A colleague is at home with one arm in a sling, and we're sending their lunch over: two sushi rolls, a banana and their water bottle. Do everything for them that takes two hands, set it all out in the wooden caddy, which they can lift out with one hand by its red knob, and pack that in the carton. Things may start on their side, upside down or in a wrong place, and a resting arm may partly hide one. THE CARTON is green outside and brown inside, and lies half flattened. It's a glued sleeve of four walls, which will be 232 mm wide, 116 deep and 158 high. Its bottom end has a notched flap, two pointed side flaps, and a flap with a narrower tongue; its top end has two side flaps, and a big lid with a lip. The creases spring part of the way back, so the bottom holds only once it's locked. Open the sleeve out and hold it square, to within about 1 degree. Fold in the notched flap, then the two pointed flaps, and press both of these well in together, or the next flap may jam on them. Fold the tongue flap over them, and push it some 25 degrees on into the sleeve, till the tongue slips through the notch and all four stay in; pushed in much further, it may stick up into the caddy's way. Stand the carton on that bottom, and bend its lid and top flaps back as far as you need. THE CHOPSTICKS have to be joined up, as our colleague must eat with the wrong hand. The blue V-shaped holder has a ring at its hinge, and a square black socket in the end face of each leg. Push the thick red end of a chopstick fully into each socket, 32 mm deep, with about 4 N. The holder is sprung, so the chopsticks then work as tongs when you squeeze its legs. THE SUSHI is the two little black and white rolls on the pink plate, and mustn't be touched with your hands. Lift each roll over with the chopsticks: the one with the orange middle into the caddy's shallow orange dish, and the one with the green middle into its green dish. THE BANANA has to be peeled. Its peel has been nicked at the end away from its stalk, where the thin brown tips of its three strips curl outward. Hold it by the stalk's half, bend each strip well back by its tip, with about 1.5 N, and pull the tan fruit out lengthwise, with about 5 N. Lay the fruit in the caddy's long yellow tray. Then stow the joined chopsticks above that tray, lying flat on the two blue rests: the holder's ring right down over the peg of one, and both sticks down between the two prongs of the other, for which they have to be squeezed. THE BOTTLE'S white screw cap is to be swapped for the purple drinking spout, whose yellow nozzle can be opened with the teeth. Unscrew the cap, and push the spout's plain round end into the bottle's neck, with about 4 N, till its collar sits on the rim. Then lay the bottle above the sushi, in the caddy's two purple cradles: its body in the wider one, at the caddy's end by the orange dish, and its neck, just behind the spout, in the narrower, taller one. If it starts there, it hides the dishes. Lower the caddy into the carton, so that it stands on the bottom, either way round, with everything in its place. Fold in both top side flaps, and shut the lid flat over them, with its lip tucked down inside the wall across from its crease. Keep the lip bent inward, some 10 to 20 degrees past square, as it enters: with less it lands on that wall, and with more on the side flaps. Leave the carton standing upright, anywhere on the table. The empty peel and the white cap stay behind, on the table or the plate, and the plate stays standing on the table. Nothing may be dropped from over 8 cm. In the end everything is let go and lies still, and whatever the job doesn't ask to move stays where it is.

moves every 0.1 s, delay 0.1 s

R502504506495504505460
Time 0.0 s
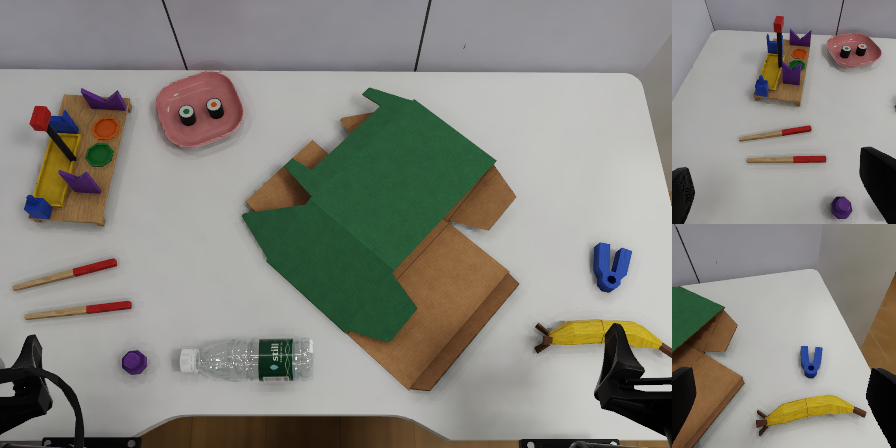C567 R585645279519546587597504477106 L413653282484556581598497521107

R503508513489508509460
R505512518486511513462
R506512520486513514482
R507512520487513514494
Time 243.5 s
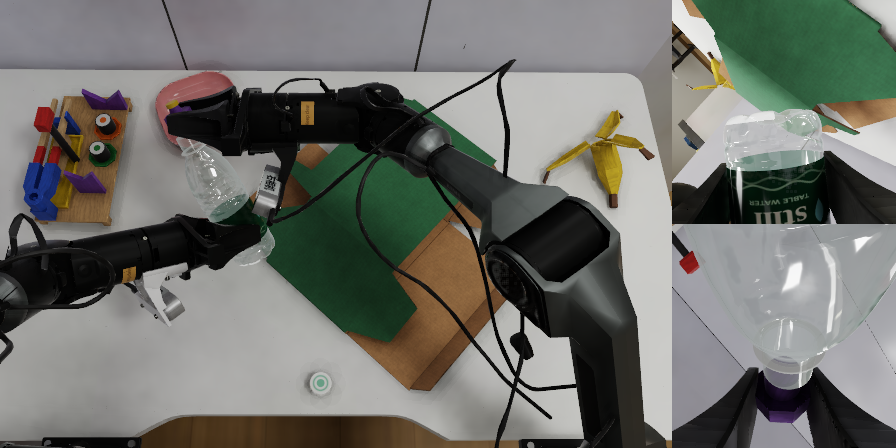C567 R458646342400501497502441420029 L472678323578545543439567542056

R503512492499498499490 L495488514502495498490
R503517490499497498490 L494487517502494498490
R502516491499496498490 L494487518502494497490
R502519490498496497490 L494487518502493497490
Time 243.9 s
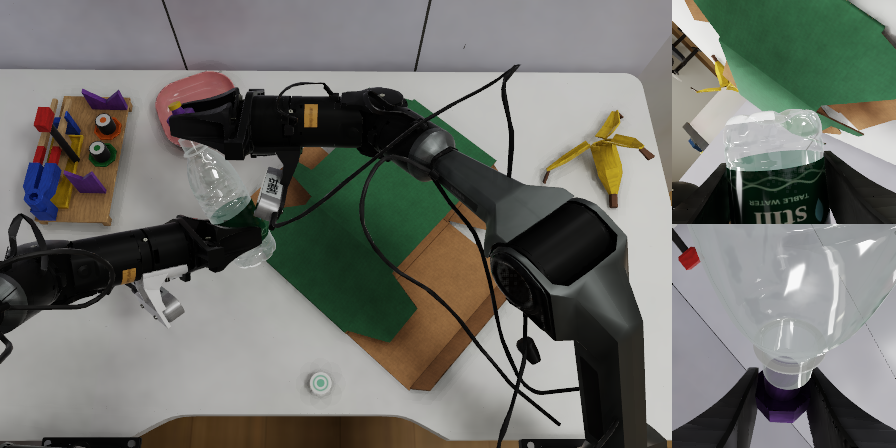C567 R459646341400501498501442419029 L472678322579545542439567543056

R502522489498496497490 L493487519502493497490
R502524488498495496490 L493487519502493497490
R501526488497495496490 L493487519502493497490
R501528487497495496490 L493487520502492497490
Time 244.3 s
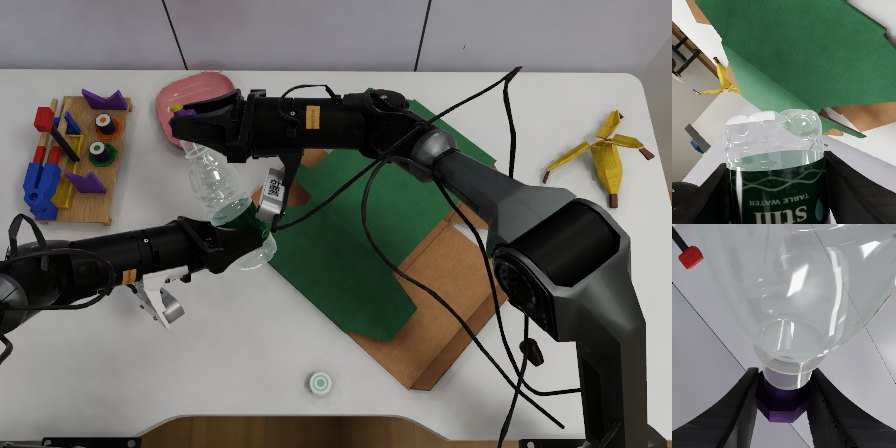C567 R459646341400501498501443418029 L472678322579545541439567543056

R501530486497495495490 L493487520502492497490
R501531486497495495490 L492487521502492497490
R500530487496495495490 L492486522503492497490
R500529487496495495490 L492485522503491497490
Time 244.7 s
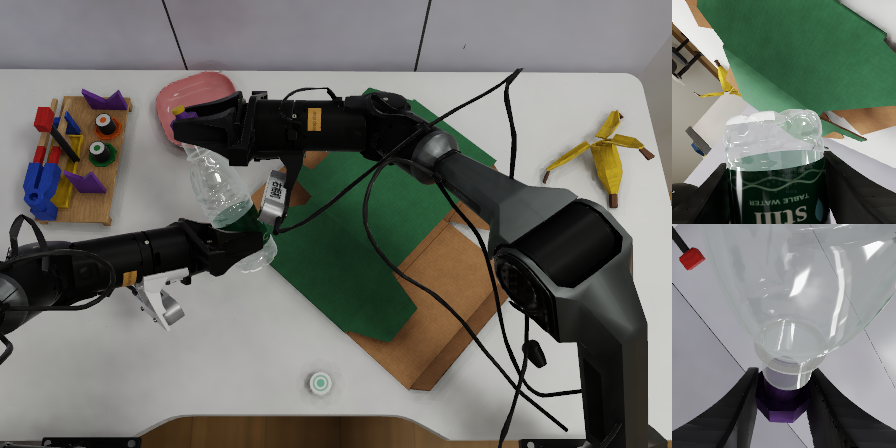C567 R460646340400501498501444417029 L473679321579546540439567543056

R500528488496495495490 L492485523503491497490
R500528488496495495490 L492485523503491497490
R500528488496495495490 L492485523503491497490
R500528488496495495490 L492485523503491497490
R499528488496495495490 L492485523503491497490
R499528488496495495490 L492485523503491497490
R499520492496496497490 L493489519502493498490
R498513495496497499490 L495494514502495499490
R498507499495498500490 L497497510501496500490
R497500502495498501490 L499501506501498501490
R498501501496498501490 L498500507
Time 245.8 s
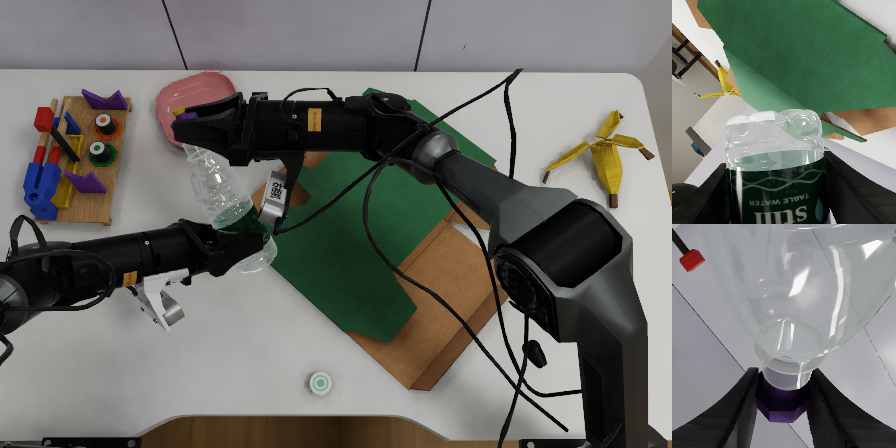C567 R460646340400501497502442419029 L473679321579546541439567543056

R499502500497498501490 L498500507
R500503500 L498500507
R501503501 L498500506
R500504502 L498500506
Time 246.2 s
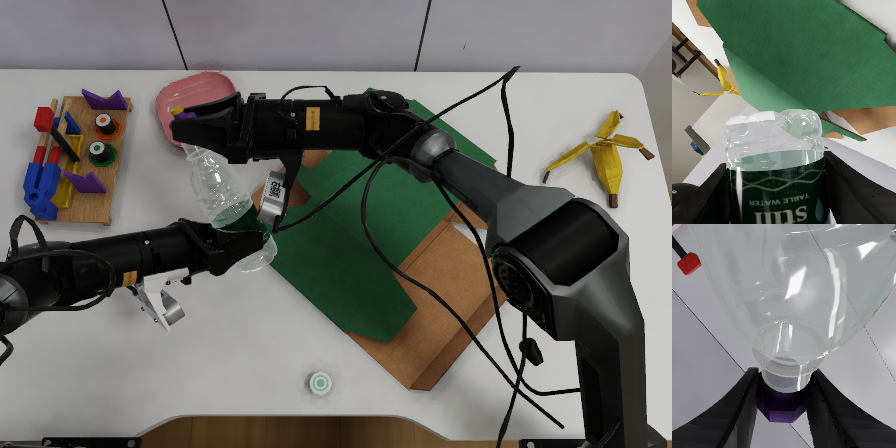C567 R459646340400501497502441419029 L473679321579545541439567543056

R499504502 L498500507
R497504501 L498500506
R496505501 L498500506
R497503499 L498500507
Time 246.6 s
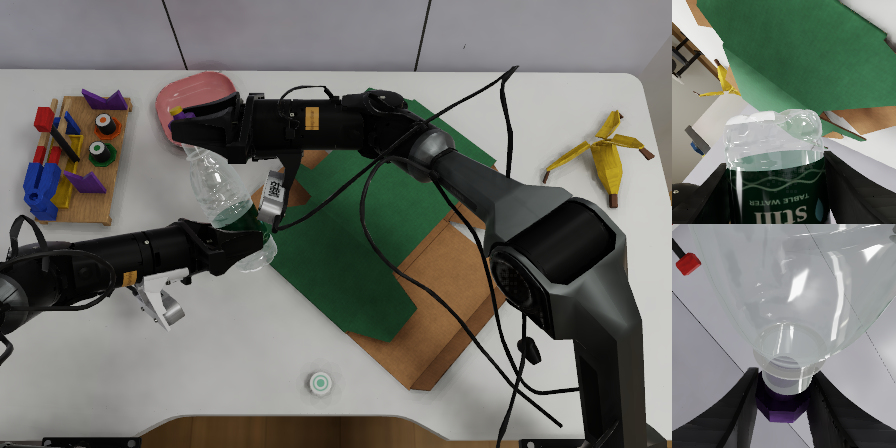C567 R459647341400500496503441419029 L473679321579545541439567543056

R497502497 L499500506
R499500496 L498500506
R501499495 L498500507
R504499497 L498500507
R506499499 L498500506
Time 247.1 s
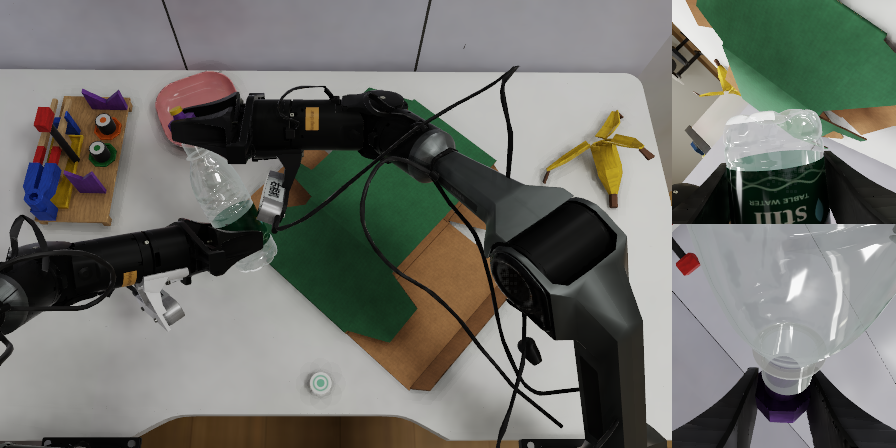C567 R459646340400501496503441419029 L473679321579545541439567543056

R505501503 L498500507
R503503506 L498500507
R500504505 L498500506
R496506506 L498500506
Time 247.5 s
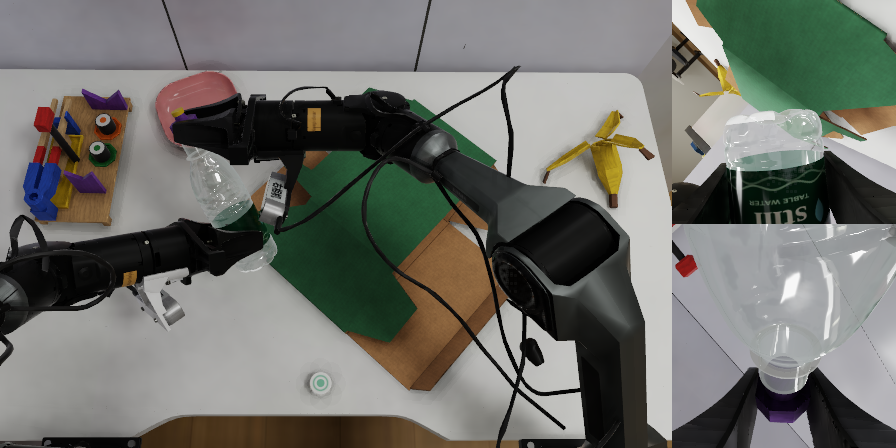C567 R460646340400500496503441420029 L473679321579545541439567543056

R494506503 L498500507
R493506500 L499500506
R497509497499500499490 L498498509501497500490
R499513494499499498490 L496496511501496499490
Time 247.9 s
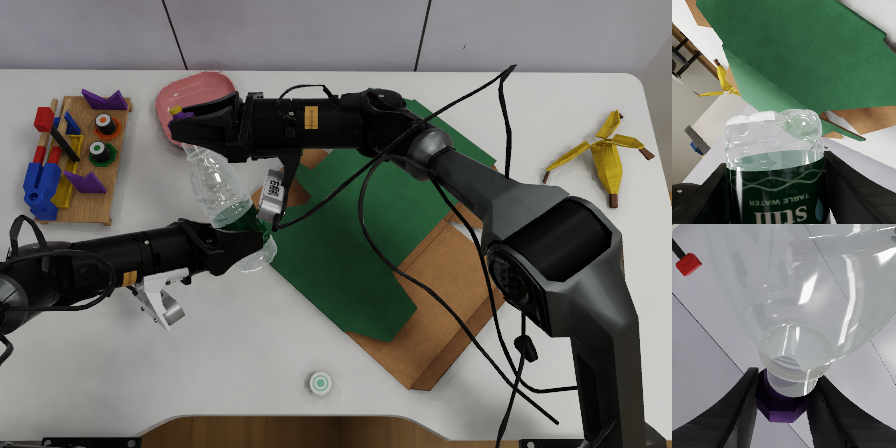C567 R459647341400500496503441419029 L473679321579546541439567543056

R501517492499498497490 L496494513502495499490
R502520490499497496490 L495492514502495499490
R501520491498497496490 L495492515502495499490
R501521490498497496490 L494490517502494498490
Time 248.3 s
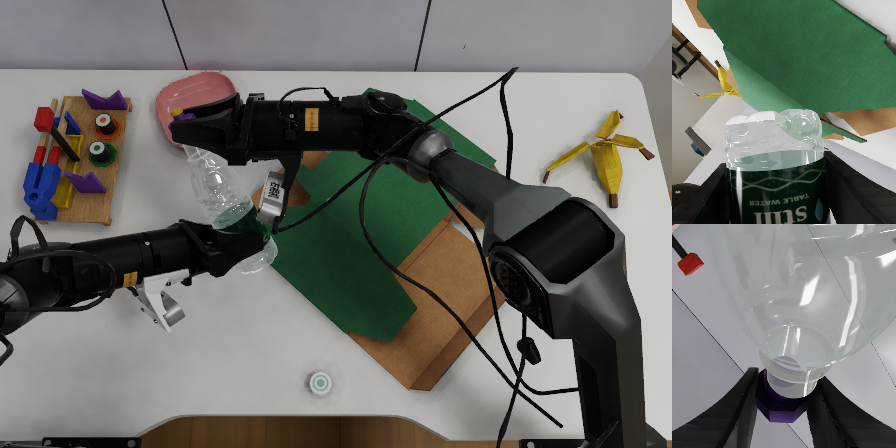C567 R459647340400501496503442419029 L473679321579546540439567543056

R502523489498496495490 L494489519502493498490
R502526488498496495490 L493488520502492497490
R502526488497496495490 L492488521502492497490
R501525488497496495490 L491486523503491497490
